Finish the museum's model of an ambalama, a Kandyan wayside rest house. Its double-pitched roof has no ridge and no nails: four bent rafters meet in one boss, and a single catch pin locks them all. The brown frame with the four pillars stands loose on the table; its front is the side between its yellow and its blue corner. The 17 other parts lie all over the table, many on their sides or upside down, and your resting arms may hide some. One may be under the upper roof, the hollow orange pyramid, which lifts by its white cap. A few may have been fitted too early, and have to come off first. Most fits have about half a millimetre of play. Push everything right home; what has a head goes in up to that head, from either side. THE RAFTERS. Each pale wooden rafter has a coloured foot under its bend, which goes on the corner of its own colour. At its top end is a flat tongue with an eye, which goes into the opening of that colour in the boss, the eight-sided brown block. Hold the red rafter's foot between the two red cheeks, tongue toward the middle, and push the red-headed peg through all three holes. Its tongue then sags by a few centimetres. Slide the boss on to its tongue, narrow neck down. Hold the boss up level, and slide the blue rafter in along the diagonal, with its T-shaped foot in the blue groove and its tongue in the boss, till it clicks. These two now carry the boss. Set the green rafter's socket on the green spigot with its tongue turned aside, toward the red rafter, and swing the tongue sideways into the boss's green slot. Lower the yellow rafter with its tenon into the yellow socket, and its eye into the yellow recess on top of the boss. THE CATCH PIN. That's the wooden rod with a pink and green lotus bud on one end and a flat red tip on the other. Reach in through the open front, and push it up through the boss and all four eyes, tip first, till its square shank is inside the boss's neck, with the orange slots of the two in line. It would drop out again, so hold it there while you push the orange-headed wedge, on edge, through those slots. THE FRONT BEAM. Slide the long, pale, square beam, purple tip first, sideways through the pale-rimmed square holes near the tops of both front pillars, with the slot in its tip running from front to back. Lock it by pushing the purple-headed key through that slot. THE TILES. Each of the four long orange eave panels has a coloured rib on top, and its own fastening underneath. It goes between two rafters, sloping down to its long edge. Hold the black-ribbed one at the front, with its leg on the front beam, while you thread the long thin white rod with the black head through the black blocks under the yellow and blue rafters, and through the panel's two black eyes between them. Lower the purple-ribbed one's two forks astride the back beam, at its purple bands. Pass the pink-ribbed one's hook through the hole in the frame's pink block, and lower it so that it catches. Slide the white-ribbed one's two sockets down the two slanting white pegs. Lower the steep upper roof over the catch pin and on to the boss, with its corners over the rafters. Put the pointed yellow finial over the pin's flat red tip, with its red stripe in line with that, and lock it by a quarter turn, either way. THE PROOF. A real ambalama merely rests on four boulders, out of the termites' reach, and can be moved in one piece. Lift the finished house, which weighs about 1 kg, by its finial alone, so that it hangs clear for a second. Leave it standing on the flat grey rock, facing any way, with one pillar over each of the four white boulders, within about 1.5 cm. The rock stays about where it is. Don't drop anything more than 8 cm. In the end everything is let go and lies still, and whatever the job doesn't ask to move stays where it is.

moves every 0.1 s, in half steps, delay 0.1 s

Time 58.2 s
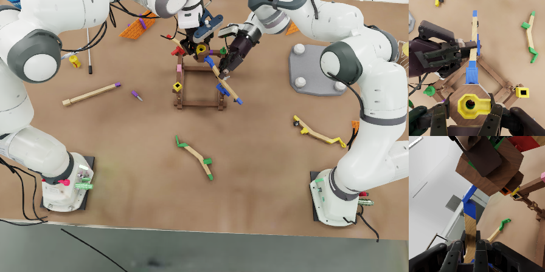C569 R517748402445515418457579543017e609674375 L501737420519596481428501431056e397644359

R490500510
R490500510
R495500504
hold
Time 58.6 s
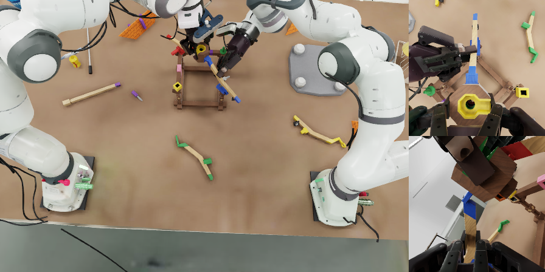C569 R516748403445515418457579543017e608676376 L501737420519596481428501431056e397644359

hold
hold
L500500500500498500514
L500500500500498500512
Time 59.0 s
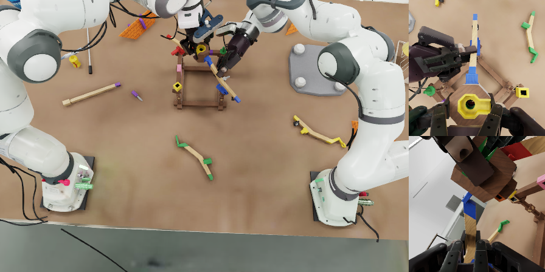C569 R516748403445515418457579543017e608676376 L501737420519596481428501431056e397644359

L500498500500500500512
L500500500500500500507
hold
hold
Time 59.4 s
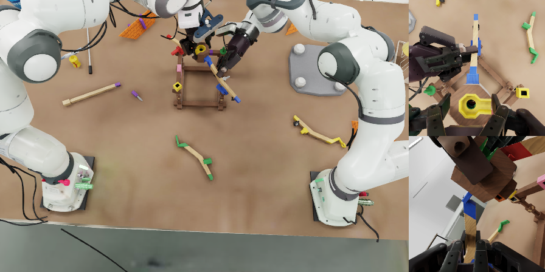C569 R516748403445515418457579543017e608676376 L501737420519596482428501431068e397644359

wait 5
L497490503
L495480504
L485458513
L478446521
L462456539498502501460
L453476549498502501460
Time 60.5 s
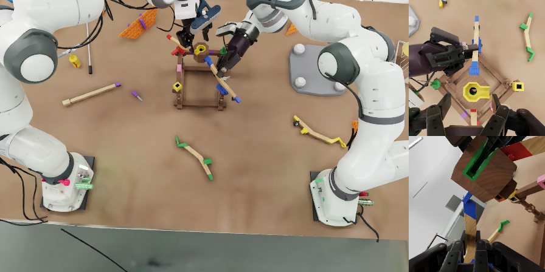C569 R516748403445515418457579543017e608676376 L498729423519596482428501430067e395643359

L441514561500500500462
L440538565500500500471
L447570559501500502481
L457584551501500502490
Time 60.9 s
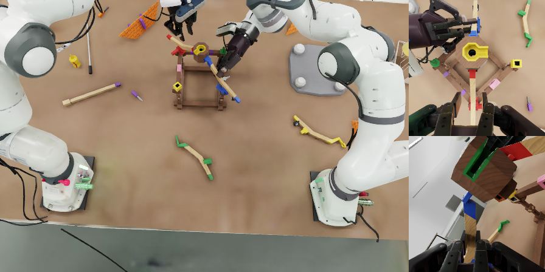C569 R516748403445515418457579543017e608676376 L485733436518597481428500430033e393644362

L471584534
L481574524
L493554511
L500542503
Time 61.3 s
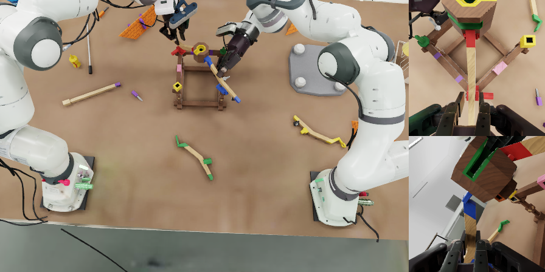C569 R516748403445515418457579543017e608676376 L480750443518597481428500430027e393648368

L502524499
L502516499
L503512500
L503510500
